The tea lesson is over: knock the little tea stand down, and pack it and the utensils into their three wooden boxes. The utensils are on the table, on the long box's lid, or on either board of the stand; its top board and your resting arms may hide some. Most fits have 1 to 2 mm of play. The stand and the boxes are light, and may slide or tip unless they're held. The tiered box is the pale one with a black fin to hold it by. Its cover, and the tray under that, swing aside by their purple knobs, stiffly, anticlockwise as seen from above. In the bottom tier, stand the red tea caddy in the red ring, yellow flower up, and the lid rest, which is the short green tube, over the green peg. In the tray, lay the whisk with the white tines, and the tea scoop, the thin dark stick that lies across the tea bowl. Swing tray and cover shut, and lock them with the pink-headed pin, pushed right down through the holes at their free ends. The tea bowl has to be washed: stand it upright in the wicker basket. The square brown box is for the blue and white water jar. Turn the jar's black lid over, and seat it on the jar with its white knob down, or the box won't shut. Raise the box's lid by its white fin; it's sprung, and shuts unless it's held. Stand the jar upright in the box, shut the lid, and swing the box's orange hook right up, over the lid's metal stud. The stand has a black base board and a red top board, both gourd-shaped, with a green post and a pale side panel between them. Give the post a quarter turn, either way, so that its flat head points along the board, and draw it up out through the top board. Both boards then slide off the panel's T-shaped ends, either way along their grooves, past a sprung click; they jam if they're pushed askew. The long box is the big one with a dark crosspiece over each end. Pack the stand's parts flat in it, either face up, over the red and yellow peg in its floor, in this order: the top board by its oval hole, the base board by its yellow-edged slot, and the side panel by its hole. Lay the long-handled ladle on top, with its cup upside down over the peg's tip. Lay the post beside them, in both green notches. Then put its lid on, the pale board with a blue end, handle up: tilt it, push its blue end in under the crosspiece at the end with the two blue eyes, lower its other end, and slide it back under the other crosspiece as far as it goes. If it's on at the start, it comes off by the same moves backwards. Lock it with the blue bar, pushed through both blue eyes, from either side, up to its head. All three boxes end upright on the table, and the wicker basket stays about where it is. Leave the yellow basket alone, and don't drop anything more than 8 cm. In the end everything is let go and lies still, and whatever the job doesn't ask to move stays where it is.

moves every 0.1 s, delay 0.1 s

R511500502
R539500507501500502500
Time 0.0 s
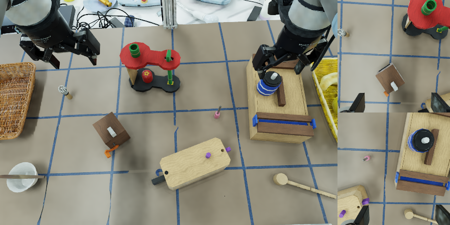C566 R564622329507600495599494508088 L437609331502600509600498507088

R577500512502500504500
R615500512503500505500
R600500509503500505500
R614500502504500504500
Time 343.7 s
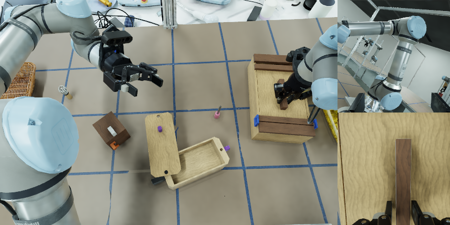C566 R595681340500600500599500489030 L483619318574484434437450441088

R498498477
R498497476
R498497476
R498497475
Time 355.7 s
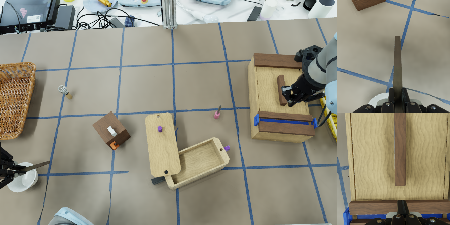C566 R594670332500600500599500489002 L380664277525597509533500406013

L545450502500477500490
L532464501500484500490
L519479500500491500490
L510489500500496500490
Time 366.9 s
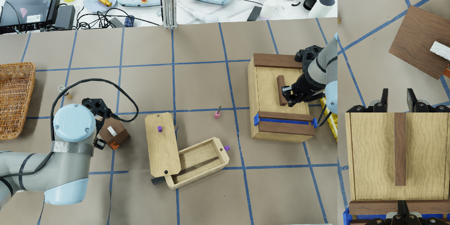C566 R594670332500600500599500489002 L418673302466592518586538466029

L383531428501465520500
L408523439501472516500
L419518435500473516500
L441512447500479512500
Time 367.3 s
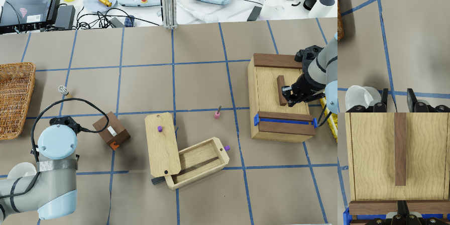C566 R594670332500600500599500489002 L391681288449586507585551489029

L461507461500485509500
L476504475500491505500
L487502486500495503500
L494500494
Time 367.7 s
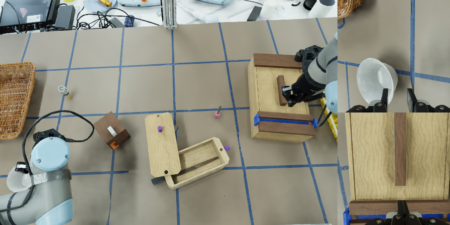C566 R594670332500600500599500489002 L380683278442581499581558501029

L497499497
L498499499
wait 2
L496503500
L494507500
L491512500
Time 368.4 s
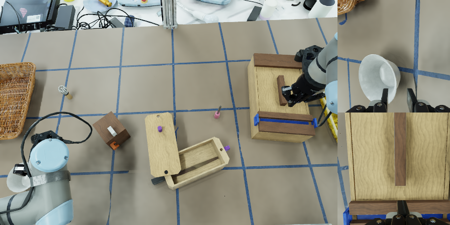C566 R594670332500600500599500489002 L379684277441581499581559502029

L490514500
L488517500
L487518500
L488517500
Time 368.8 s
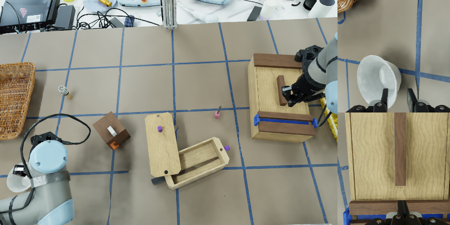C566 R594670332500600500599500489002 L377687277441581499581559502029

L488517500
L487518500
L488516500
L491512500
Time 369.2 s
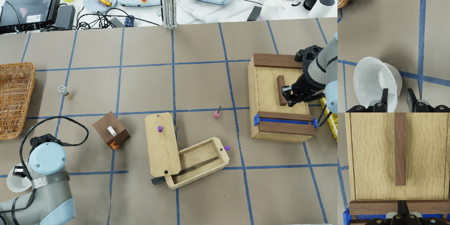C566 R594670332500600500599500489002 L374691277441581499581559502029

L494508500
L498503500500500500471
L500501500500500500471
L500499500500500500471
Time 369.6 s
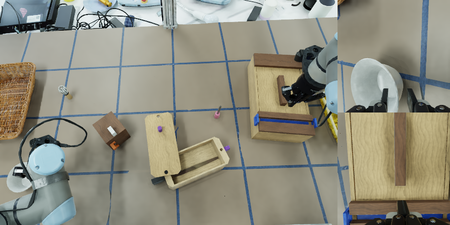C566 R594670332500600500599500489002 L372693277441581499581559502029

L501499500
L500499500500500500487
hold
L500490500
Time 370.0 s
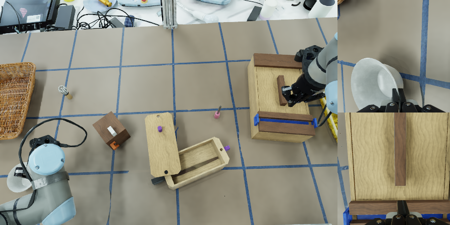C566 R594670332500600500599500489002 L372693276441581498581559502004

L500480500
L493464513500509500496
L484450527501517500496
L477440539501525500496
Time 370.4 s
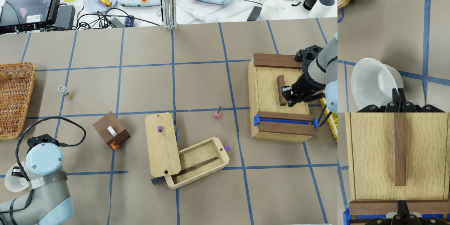C566 R594670332500600500599500489002 L372689277441581500581559500004

L472434547501529500496
L470431551501532500496
L476446540500525500496
L475445540500526501496
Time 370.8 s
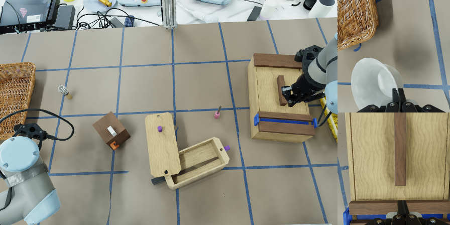C566 R594670332500600500599500489002 L366675287443581513579558483004

L482461529500519501496
L488472520500513501497
L493483512501507500496
L496491506501504500496
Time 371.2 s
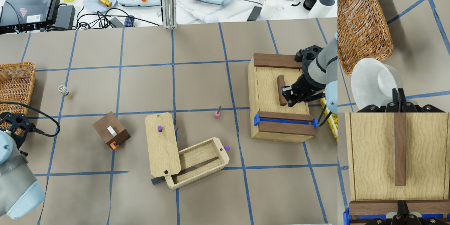C566 R594670332500600500599500489002 L361665295446581522575559469004

L498495503
L499497502
L499498501
L499498501
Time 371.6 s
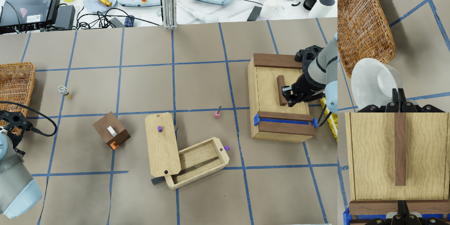C566 R594670332500600500599500489002 L360664296447581524574559468004

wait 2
L496498507
L486498524
L472499548500501500496
L455504575500502500497
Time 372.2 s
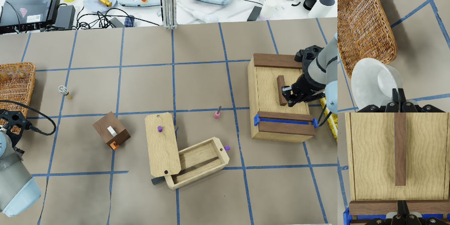C566 R594670332500600500599500489002 L359663298447581524574559468004

L441514599500503500497
L431527614500504500497
L444526592500503500497
L442538593500503500497
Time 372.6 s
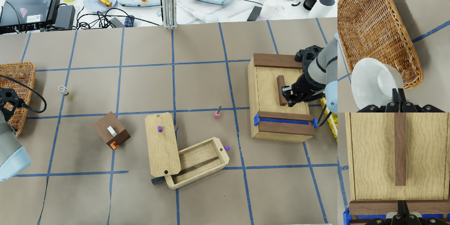C566 R594670332500600500599500489002 L346665319447581525574559466004

L445546588500503500497
L448551582500503500497
L458546566
L471534545
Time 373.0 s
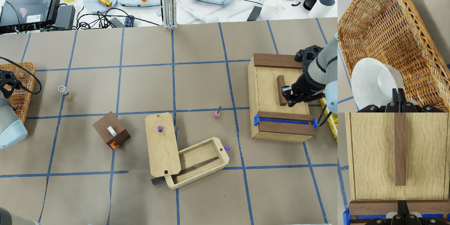C566 R594670332500600500599500489002 L333675340448581527573559464004

L483522527
L491512514
L496506507
L498502504
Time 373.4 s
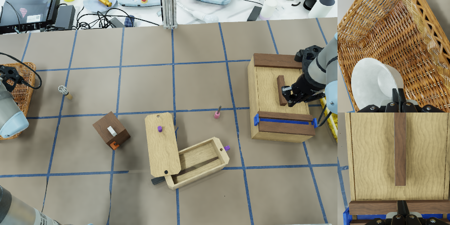C566 R594670332500600500599500489002 L328682348448581527572559464004

L499501502
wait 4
L500505500
L499511500
L499514500
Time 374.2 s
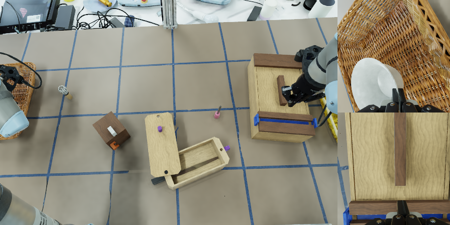C566 R594670332500600500599500489002 L327683349448581527572559464004

L500518499
L500521499
L500519499
L500515499
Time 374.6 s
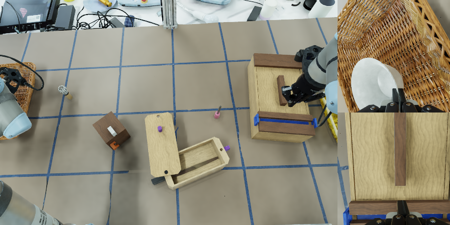C566 R594670332500600500599500489002 L327686349448581527572559464004

L500510499
L500506499
L500503499
L500502499500501500518
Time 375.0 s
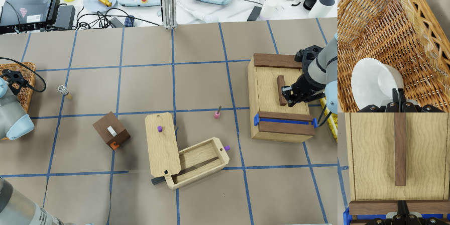C566 R594670332500600500599500489002 L327689349448581527572559464004

L500501499500501500518
L500501499500501500518
L500500499500500500518
L501500499500500500505
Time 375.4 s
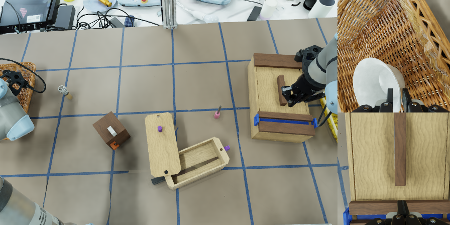C566 R594670332500600500599500489002 L327689349448581528572559463019

hold
L505493497
L510486495
L514479493
L517473491
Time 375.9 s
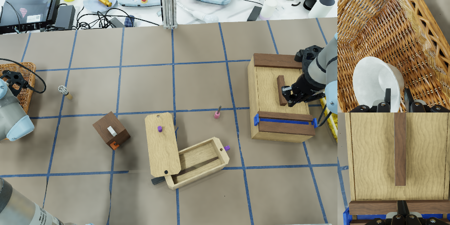C566 R594670332500600500599500489002 L328688348448581528572559463022

L528462496494505503518
L537452501488509506518
L546444506482514509518
L552437510478516511518
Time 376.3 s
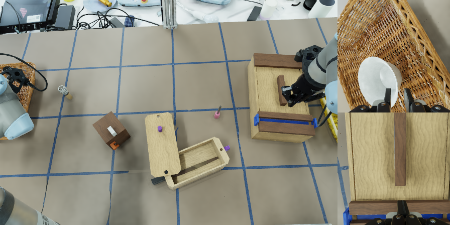C566 R594670332500600500599500489002 L333681347448581526570558458029

L555434511476518512500
L557432512476519513500
L557431512475519513500
L544447509481515510500
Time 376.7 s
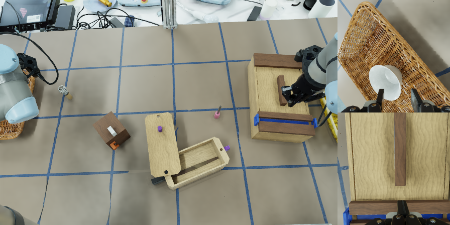C566 R594670332500600500599500489002 L346666350443580518557554438040

L544446509481515510500
L545445510481515510500
L549440511479516511500
L553436512477518512500
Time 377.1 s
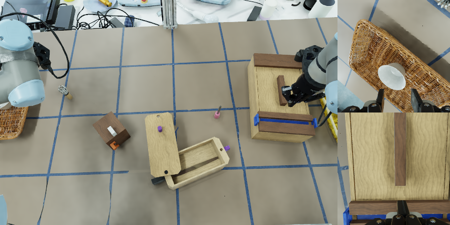C566 R594670332500600500599500489002 L357653352438578512544547423040

L556433512476519513500
L543447509481515510500
L530462506487510507500
L518477503493506504500
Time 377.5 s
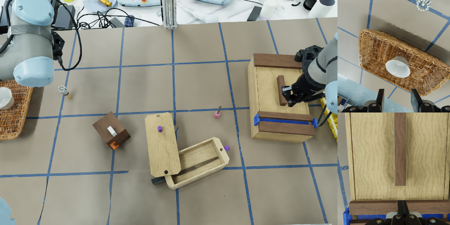C566 R594670332500600500599500489002 L369639355433574507528534410040

L509487501496503502500
L505493500
L503495500
L502497500
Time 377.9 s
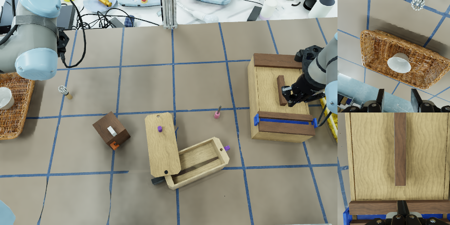C566 R594670332500600500599500489002 L372635356431572506524530408040

L501497500
L501498500
L501498500
L504510504498501501500
L514542512493505504500
L528586520486511507500
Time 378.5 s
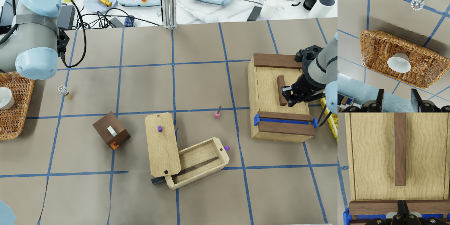C566 R594670332500600500599500489002 L372636356431572506523530407040

L543628523479516510500
L538613517481514509500
L545628510479516511500
L544625501479516511500
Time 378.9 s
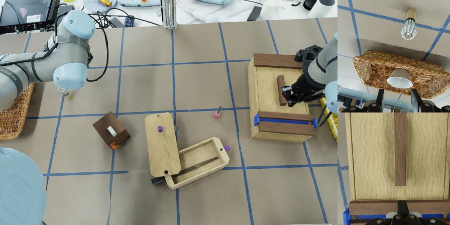C566 R594670332500600500599500489002 L380660362427568504512518402040

L535597498484513509500
L529580495487510507500
L519551495492507505500
L511531496495504503500
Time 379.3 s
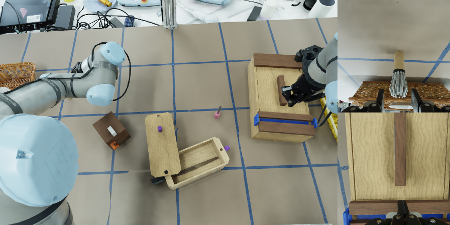C566 R594670332500600500599500489002 L389684362422563502500504400040

L506516497497502502500
L503508498
L502504499
L501502499
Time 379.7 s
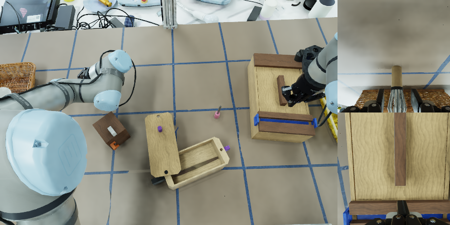C566 R594670332500600500599500489002 L391690361421561502498501400040

hold
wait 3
L497503500
L493506500
L489509501500501500500
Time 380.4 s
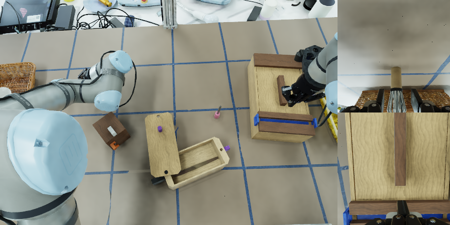C566 R594670332500600500599500489002 L391691361421561502497500400040

L485511500
L483513500
L481514500
L482513500
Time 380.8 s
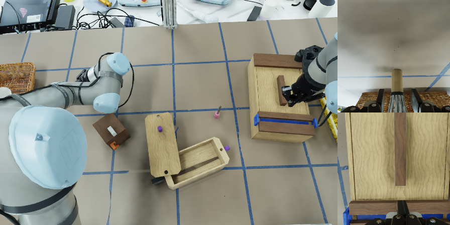C566 R594670332500600500599500489002 L388693361421561503497500400040

L482513501
L482514501
L483513501
L487510500
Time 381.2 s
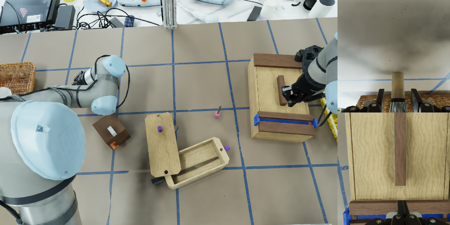C566 R594670332500600500599500489002 L384696362421561503497500400040

L491507500
L495503499500501500460
L498501499500501500460
L499500499500500500460
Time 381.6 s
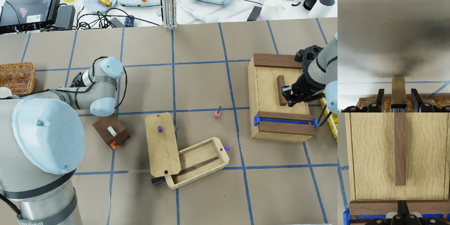C566 R594670332500600500599500489002 L382698362421561503496500400040

hold
L500500500500500499476
L500500500500500499480
L500490500500500499480
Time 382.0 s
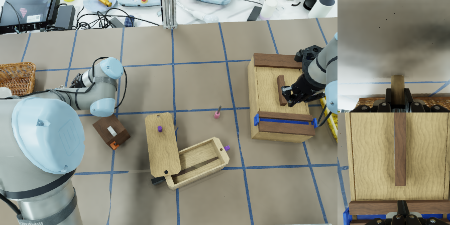C566 R594670332500600500599500489002 L381698362421561503496500400020

L500480500500500499480
L512465493501498492490
L525452486503496484490
L537444479504495477490
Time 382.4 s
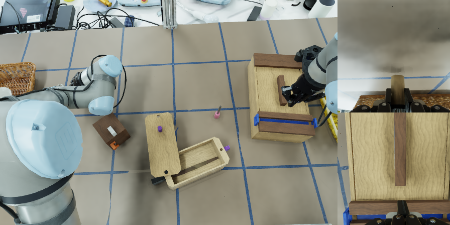C566 R594670332500600500599500489002 L382694361422563503496501400020

L546439474505494472490
L550437472505493469490
L552436471505493468490
L553435470505492467490
